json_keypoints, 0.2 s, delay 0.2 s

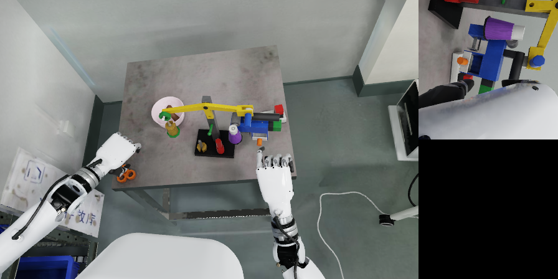R 460 -133 165, 89 35 -30, 23 24 94, 35, tips -39 122 190, -44 175 208, -50 121 152, -70 125 143, -91 130 136. L 466 272 91, 27 -11 -96, 82 -50 28, 42, tips 21 90 202, 22 167 214, 33 118 159, 55 122 155, 77 127 151. Camera 123 -129 908, 44 18 -88, 9 -98 -15
{"right": {"points": [354.1, -175.0, 201.1, 454.1, -139.1, 139.1, 466.6, -126.2, 190.6], "thumb": [-39.3, 122.3, 190.2], "index": [-44.5, 174.5, 207.6], "middle": [-50.0, 121.4, 151.9], "ring": [-70.3, 125.1, 143.3], "little": [-91.0, 130.4, 135.8]}, "left": {"points": [433.4, 285.0, 205.7, 490.7, 256.8, 99.6, 440.3, 287.6, 82.0], "thumb": [21.1, 90.3, 202.1], "index": [21.9, 167.1, 214.2], "middle": [33.0, 118.1, 159.2], "ring": [54.8, 121.7, 154.6], "little": [76.7, 126.8, 151.0]}}

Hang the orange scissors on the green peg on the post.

{"right": {"points": [361.1, -197.9, 207.1, 448.5, -143.0, 139.4, 470.4, -142.4, 192.6], "thumb": [-39.2, 122.4, 190.2]}, "left": {"points": [443.5, 338.4, 185.2, 488.4, 294.9, 77.2, 425.7, 317.9, 63.5]}}
